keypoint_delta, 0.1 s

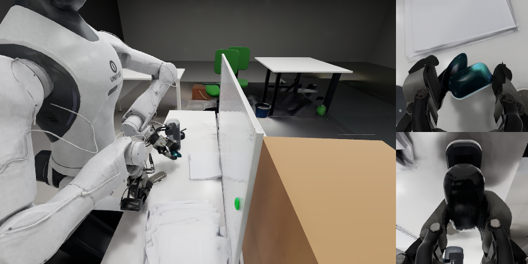R -228 606 556, 2 99 17, -99 0 10, 33. L -117 561 780, 79 61 -7, -16 10 -98, 62. Camera 646, 0 49 87, 100 0 0

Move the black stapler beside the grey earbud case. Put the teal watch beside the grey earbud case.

R500504507479499502521499498 L482519503505498528496503474
